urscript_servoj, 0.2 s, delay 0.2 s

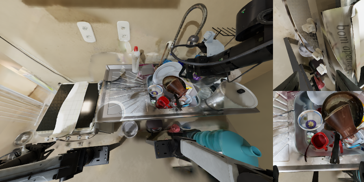R joints -13 78 98 -84 -6 -11, 277 -274 318, 46 1 -89, 0 -100 -1, 98. L joints 92 129 63 -35 23 19, 55 526 -86, 40 -17 -90, 88 -21 43, 45. Camera 62 -10 550, 52 -7 -85, -8 -100 3
servoj([-0.2184, 1.3530, 1.7060, -1.4586, -0.1097, -0.1897]) # right
rq_move(0) # right
servoj([1.6089, 2.2519, 1.0917, -0.6145, 0.4065, 0.3363]) # left
rq_move(139) # left

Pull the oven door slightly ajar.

servoj([1.8498, 2.6287, 1.2362, -0.5211, 0.7113, 0.4896]) # left
rq_move(137) # left
